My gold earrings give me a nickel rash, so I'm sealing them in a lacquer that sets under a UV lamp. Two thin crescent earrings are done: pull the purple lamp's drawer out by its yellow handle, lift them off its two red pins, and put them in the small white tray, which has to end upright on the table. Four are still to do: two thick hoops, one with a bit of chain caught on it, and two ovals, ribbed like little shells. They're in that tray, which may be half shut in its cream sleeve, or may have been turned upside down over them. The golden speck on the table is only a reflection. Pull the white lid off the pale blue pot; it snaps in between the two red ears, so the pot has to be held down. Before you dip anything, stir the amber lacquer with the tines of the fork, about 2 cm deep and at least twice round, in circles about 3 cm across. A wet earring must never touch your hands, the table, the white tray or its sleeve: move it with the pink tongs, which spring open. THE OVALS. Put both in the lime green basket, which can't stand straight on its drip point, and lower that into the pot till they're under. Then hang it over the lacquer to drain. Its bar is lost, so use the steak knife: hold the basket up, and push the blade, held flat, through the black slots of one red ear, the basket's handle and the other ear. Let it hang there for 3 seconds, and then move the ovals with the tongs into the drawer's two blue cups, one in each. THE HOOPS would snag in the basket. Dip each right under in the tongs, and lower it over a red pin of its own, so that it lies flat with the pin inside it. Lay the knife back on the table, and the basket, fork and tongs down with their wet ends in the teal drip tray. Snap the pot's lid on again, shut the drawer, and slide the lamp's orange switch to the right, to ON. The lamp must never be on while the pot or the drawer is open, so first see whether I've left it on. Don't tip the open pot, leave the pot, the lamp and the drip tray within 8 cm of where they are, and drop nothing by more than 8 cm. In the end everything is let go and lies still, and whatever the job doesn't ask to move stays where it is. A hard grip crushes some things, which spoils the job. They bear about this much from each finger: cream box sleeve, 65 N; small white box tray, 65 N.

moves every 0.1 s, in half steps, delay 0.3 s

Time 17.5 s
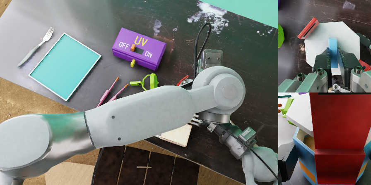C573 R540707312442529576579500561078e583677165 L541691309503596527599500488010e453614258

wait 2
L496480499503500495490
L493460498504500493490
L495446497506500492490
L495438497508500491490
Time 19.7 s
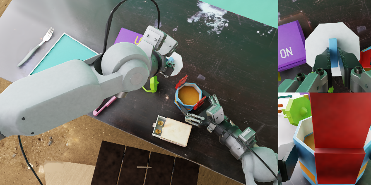C573 R539707312441529575579501561078e583677165 L524685329537585537578493438010e416607259

L514552510500518513490
L516546505497514509490
L516542499496512507490e559490501
L513532500498510507490
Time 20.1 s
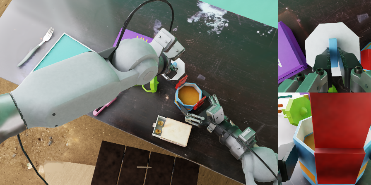C573 R539707312441529575579501561078e583677165 L528696331535588530568498427010e428601260

L507514502499506504490
L508514498
L510518493e522488497
L511520488e524484497
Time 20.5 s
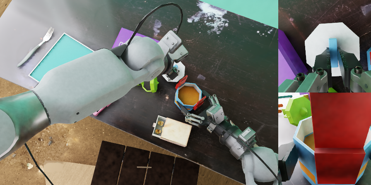C573 R539707312441529575579501561078e583677165 L530704332533591527562501422010e437600260

L506514492
L507508496
L508510493
L511512488e516494497
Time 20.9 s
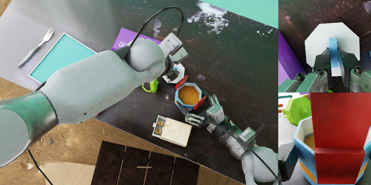C573 R539707312441529575579501561078e583677165 L530707332532591526562501421010e441599260

L509512489e516490497
L507506489
L507506489
L507504488498502499518
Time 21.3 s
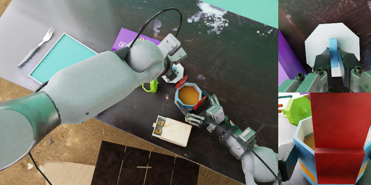C573 R539707312441529575579501561078e583677165 L530709333532591527562501422010e442599260

L507504488498502499518
L509504487498502499516
L509502489498502499505
L506502492
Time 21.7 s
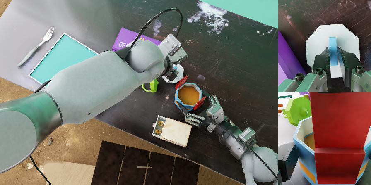C573 R539707312441529575579500561078e583677165 L530709333532591527562501421016e443598260

L505500494
L503500495
L503500497
hold
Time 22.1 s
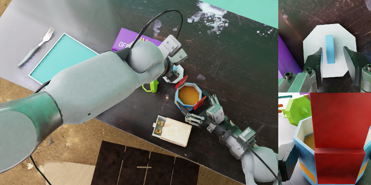C573 R539707312441529575579500561078e583677165 L530710332533591526561500421026e443599260

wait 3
L490468503501498498500
L480438504
L455436511506496494507
L439452512510496493507
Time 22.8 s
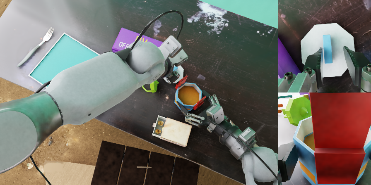C573 R539707312441529575579500561078e583677165 L530710331533591525561500421026e442598260

L428470503508496493505
L452480500505498496500
L451484503505498494500e459470489
L439482506508498493500e447470485
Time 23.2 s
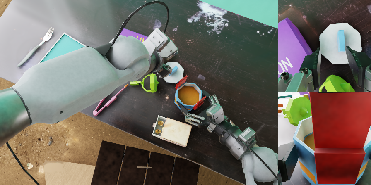C573 R539707312441529575579500561078e583677165 L522699334537588531563501423032e431590259

L417482511508494493500
L443488505505496496500
L448496501505498496500
L439496506508498493500
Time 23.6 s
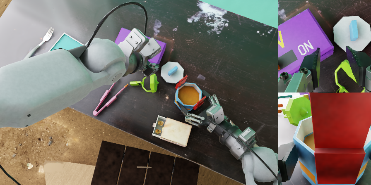C573 R539707312441529575579500561078e583677165 L511694335541584536565501424033e420585257

L417500509508494491500
L442502503505496494500
L448506501505498494500
L441508505508498493500
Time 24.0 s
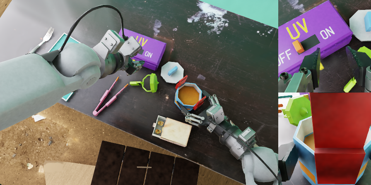C573 R539707312441529575579500561078e583677165 L500692337543580541567502425033e409584254

L417516509508494493500e427530474
L442514503503496495500e446526481
L449510503504496493500
L444506507508496491500
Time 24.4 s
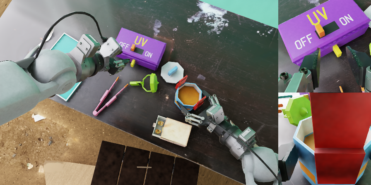C573 R539707312441529575579500561078e583677165 L488693339546575546568503427033e398586250

L421516507508494491500
L444518500503496497500
L446516502503496497500e459526477
L439510506508498493500e453534470
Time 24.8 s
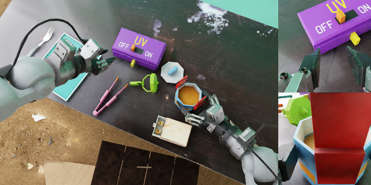C573 R539707312441529575579500561078e583677165 L477694340549570551570503429033e388590245

L419516510507494489500
L444514507505496494500
L444512507505496496500
L437512507506496494500
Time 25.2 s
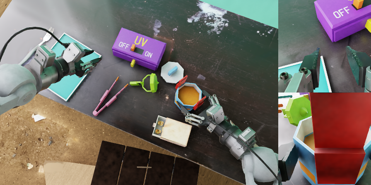C573 R539707312441529575579500561078e583677165 L465696341551566555572503430033e380595240

L416518511508494493500
L439516506505496496500e472528475
L441516505505496494500e473528475
L438508509508496491500
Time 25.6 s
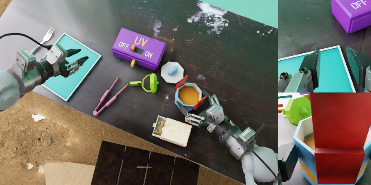C573 R539707312441529575579500561078e583677165 L454698343553560560573503432033e374599236

L416516511508492493500
L440514508505494496500
L441516505505496494500
L435512507506496492500
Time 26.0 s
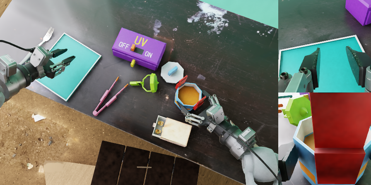C573 R539707312441529575579500561078e583677165 L442700345555554564575502434033e370603232

L411518510506494494500
L438514509505496496500e487526483
L440512510505494496500e489528485
L436510509508494493500
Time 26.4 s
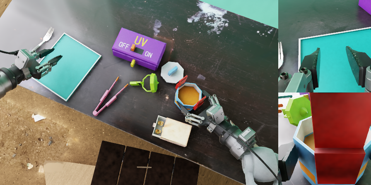C573 R539707312441529575579500561078e583677165 L431702346556549567577501436033e367607229

L419514510508494493500
L435516505505496496500
L448512508505496496500
L458508506505496496500
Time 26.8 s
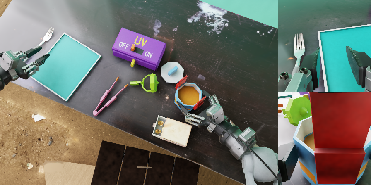C573 R539707312441529575579500561078e583677165 L421703348556543571578501437033e366611228

L459510504
L468506504501498498500
L475502506503498497500e498522494
L478506504e498520494
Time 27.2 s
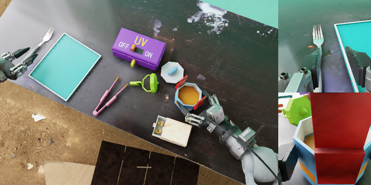C573 R539707312441529575579500561078e583677165 L409705349556538574580500440033e366615228

L480504502501498498500
L478504503
L482504501502500499500
L486502502504500499500
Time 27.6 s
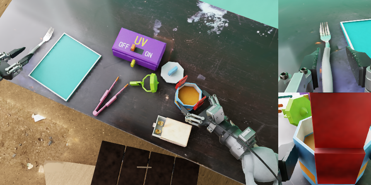C573 R539707312441529575579500561078e583677165 L405706350556536575580500440033e366618227

L488504502
L494504500
hold
hold
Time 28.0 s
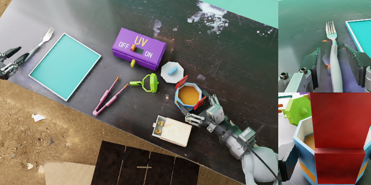C573 R539707312441529575579500561078e583677165 L402706350556534576581500441033e366619227

hold
L501512496500498500500
L502522493500496500500
L505528490
L505524490498498501500
L500516494
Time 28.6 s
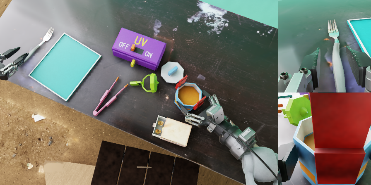C573 R539707312441529575579500561078e583677165 L401707351555534576581500441033e367620227

L501514496
L501516498e501518496
L499518498e501520496
L496516501
